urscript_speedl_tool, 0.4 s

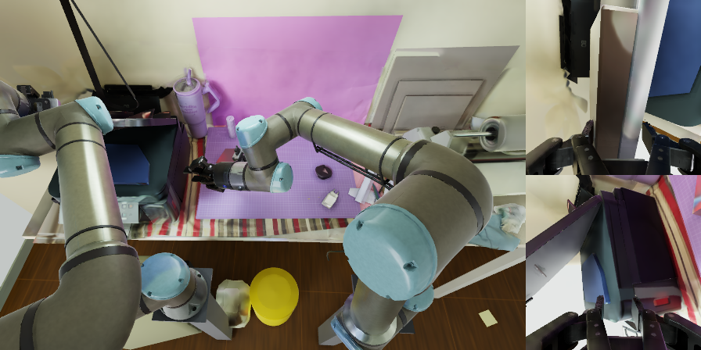R -224 734 495, -85 42 32, 40 91 -15, 38. L -602 571 562, -31 80 51, 8 56 -82, 62. Camera 974, -1 83 56, 100 2 0

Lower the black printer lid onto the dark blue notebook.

speedl(in_tool([0.006, 0.008, -0.030, 0.00, 0.00, 0.00]), a=5) # right
rq_move(85) # right
speedl(in_tool([0.001, 0.049, 0.013, 0.11, 0.03, -0.05]), a=5) # left
rq_move(76) # left
